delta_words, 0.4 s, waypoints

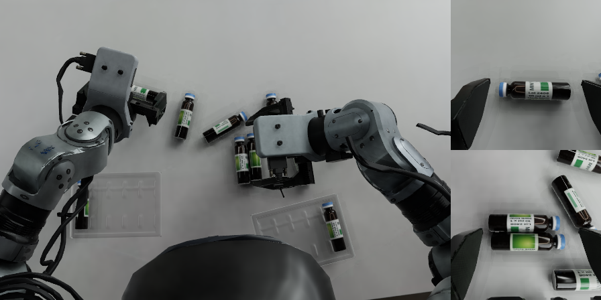R 44 688 120, -70 71 -7, -9 0 100, 80. L -130 687 213, 21 73 65, 95 -1 -30, 79. Camera 723, 0 98 18, 100 0 0

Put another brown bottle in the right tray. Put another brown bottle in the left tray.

R right 2 down 25 near 3 tipright 1 close 4 L down 24 near 1 tipaway 0 close 3
